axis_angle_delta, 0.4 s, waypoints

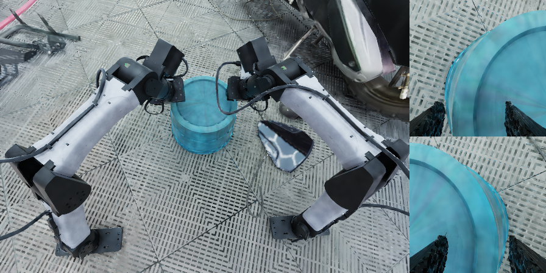R 424 -141 213, 46 18 -87, 2 -98 -20, 51. L 424 61 213, 46 -18 -87, -2 -98 19, 50. Camera 50 6 744, 39 -6 -92, -6 -100 4

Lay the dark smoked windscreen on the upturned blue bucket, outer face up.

right position: -0.3 -0.2 2.2; rotation: 0.51 -0.86 -0.02 2.6; gripper: 5.2
left position: -0.4 0.2 2.3; rotation: -0.75 -0.64 0.17 2.8; gripper: 5.2
